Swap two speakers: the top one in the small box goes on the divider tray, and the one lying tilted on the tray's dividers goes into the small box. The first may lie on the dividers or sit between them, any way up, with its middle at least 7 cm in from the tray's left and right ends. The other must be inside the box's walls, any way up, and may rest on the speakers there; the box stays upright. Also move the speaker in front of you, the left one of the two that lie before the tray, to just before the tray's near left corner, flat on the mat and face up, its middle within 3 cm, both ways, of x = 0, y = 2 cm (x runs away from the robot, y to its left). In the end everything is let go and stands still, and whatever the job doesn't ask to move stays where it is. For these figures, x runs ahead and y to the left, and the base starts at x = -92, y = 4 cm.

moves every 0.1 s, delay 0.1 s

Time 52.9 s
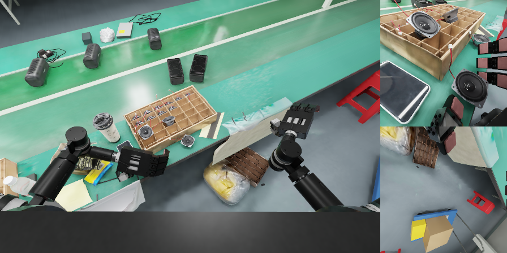C556 R625699377490564576599500513117e619654259 L443718341521591465417498444082e369649270 E500556

L499466498
L498464499
L496457500
L494451501
L487455514502497498500
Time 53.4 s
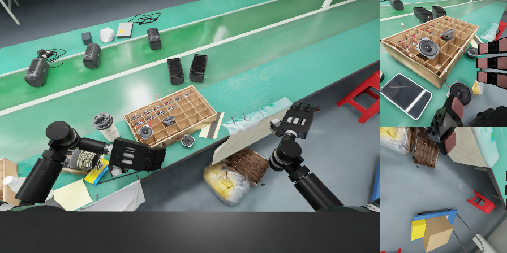C556 R625699377490564576599500513117e619654259 L442697340521591464417497444082e364649268 E500556

L481461526503494497500
L476472535503491497500
L473481541504489497500
L472486543504488497500
L473487543503488496500
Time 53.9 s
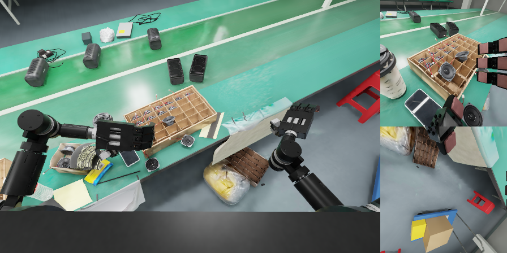C556 R625699377490564576599500513117e619654259 L431681357531591473427505432082e359646271 E500556

L485492524502494498500
L496498506
hold
hold
hold
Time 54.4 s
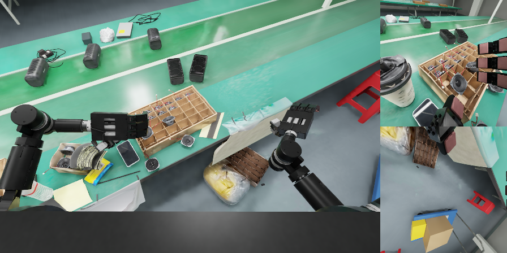C556 R625699377490564576599500513117e619654259 L426679365535591478432509427082e359644274 E500556

L508513514
L517526529499500500500
L521529533
L521529533498500501500
L512528519
L504526505
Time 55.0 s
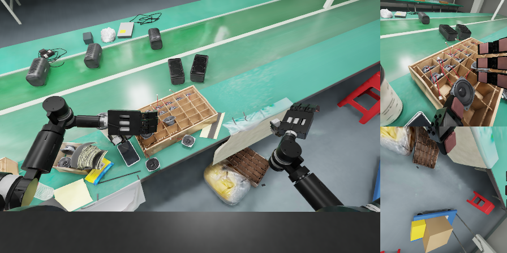C556 R626699377490564576599500513117e619654259 L434693379534591477432507427082e369640287 E500556

L501524499
L501519499
L500514500
L500511500
L501505501500500500483
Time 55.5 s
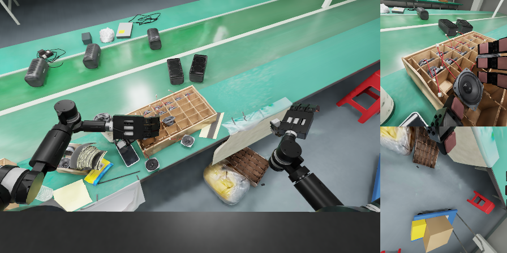C556 R625699377490564576599500513117e619654259 L434703380534591477432507427082e373638291 E500556

L502501501500500500483
L502500501500500500484
L502500501500500500482
L501490501
L501480500
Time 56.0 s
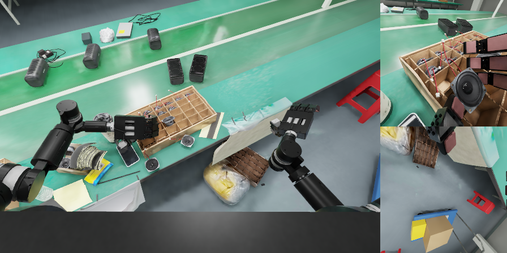C556 R625699377490564576599500513117e619654259 L435702380534591476432506427049e373638292 E500556

L500478500
L499478500
L499477500
L500477501
L500487501
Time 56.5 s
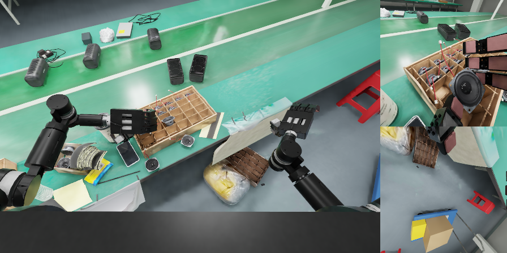C556 R625699377490564576599500513117e619654259 L435691380534591476432506427048e370639289 E500556

L499497500
hold
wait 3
L496483483500493499500
L493466466499487497500
L484469460500484498500
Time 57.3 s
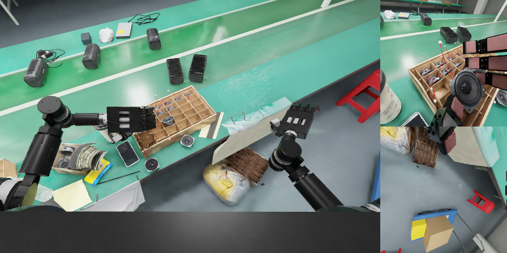C556 R625699377490564576599500513117e619654259 L434683376537590478438507422048e367643280 E500556

L479473462500482498500
L473483467500482498500
L467492473500482499500
L465497476499481499500
L464498477499481499500
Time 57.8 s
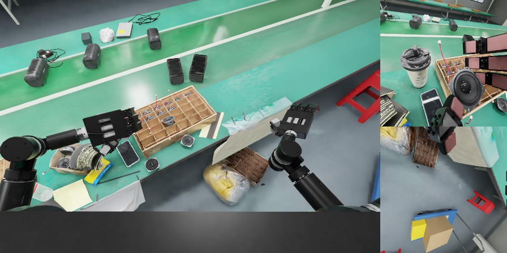C556 R625699377490564576599500513117e619654259 L420672359546589492468508405048e361652248 E500556

L464498477499482499500
L464498477498482499500
L463499478498481499500
L462499480499481499500
L459501484499481498500
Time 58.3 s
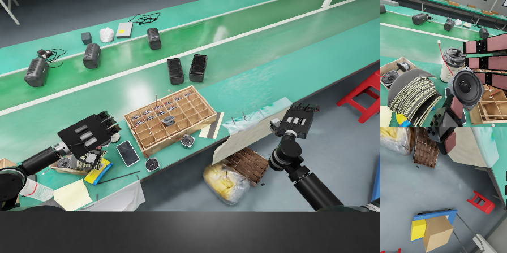C556 R625699377490564576599500513117e619654259 L400671348548587507504506400048e364653224 E500556

L455503487499482498500
L451504491499482498500
L449505493499481497500
L449505494500481497500
L449505494500481497500
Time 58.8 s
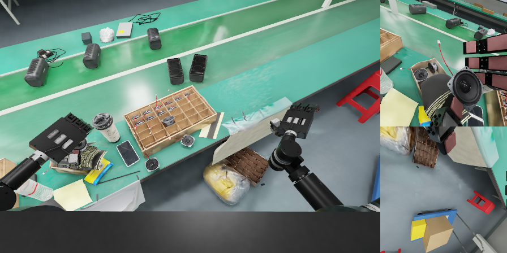C556 R625699377490564576599500513117e619654259 L374672343547585523538503408048e373651211 E500556

L448508494499481497500
L448511495499482497500
L453522497499485498500
L456533498500487498500
L462541500500490497500
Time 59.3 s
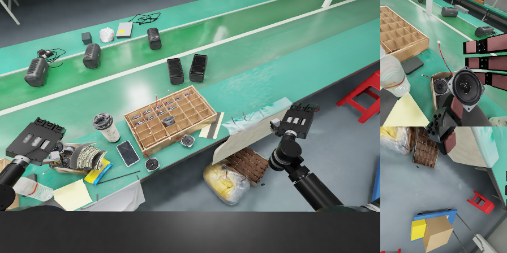C556 R625699377490564576599500513117e619654259 L345682341541583537567500426048e380652211 E500556

L467545500499492498500
L482526500499496499500
L497506500
hold
hold
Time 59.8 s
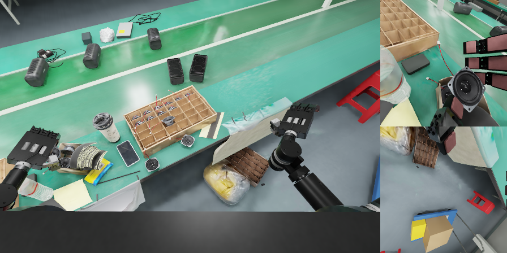C556 R625699377490564576599500513117e619654259 L336693341540583539572498431048e376651212 E500556

L499509501
L497517502
L497520501
L498520501
L499520501
L500519500
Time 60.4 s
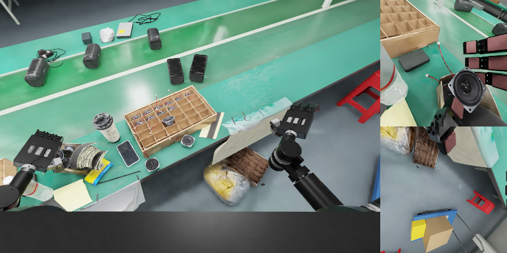C556 R625699377490564576599500513117e619654259 L335702342540583539572498431048e370651211 E500556

L501511499500500500516
L501503498500500500516
L502499497500500500520
L504498496500500500514
L502499497500500500505
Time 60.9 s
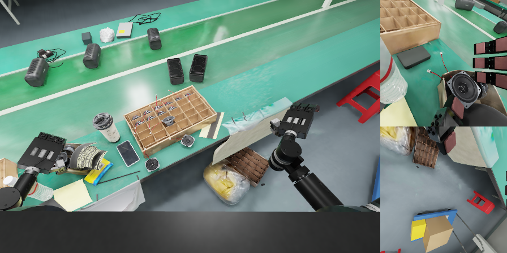C556 R625699377490564576599500513117e619654259 L336705341540583539572498431077e366650210 E500556

hold
hold
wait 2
L501485500
L502470499
L505464497
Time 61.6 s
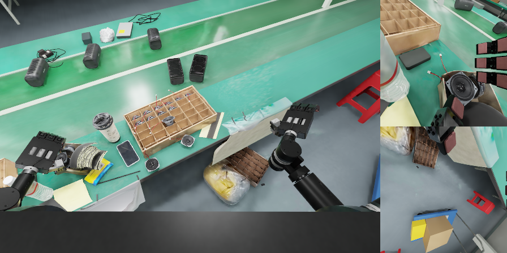C556 R625699377490564576599500513117e619654259 L337699340540583539572498431079e373650209 E500556

L508462495
L514460490
L520459487
L522459485
L522458485
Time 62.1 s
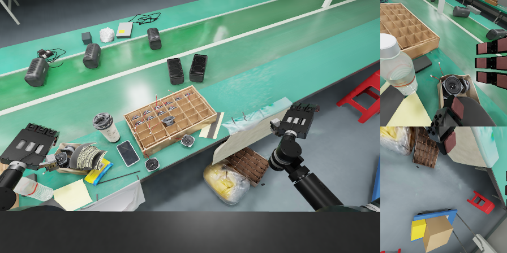C556 R625699377490564576599500513117e619654259 L344679336540583539572498431079e387651209 E500556

L512476492
L502494498e499499498
L500500500e495500497
hold
hold
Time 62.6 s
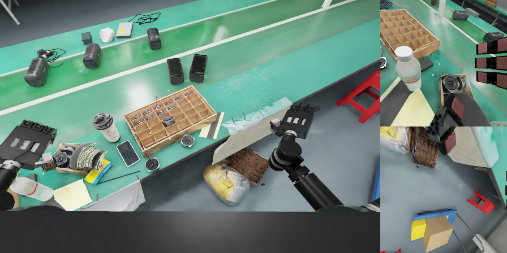C556 R625699377490564576599500513117e619654259 L348671333540583539572498431079e393650208 E500556

hold
hold
hold
hold
hold
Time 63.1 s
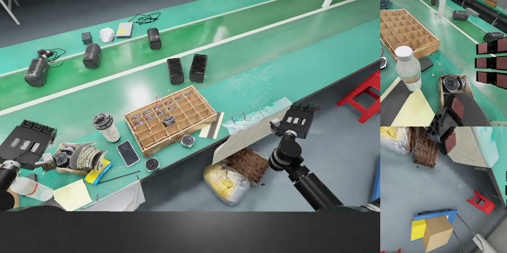C556 R625699377490564576599500513117e619654259 L348671333540583539572498431079e393650208 E500556

hold
hold
hold
hold
hold
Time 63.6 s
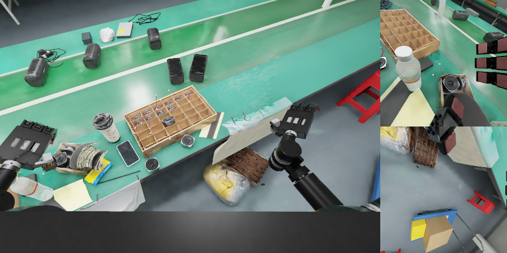C556 R625699377490564576599500513117e619654259 L348671333540583539572498431079e393650208 E500556

hold
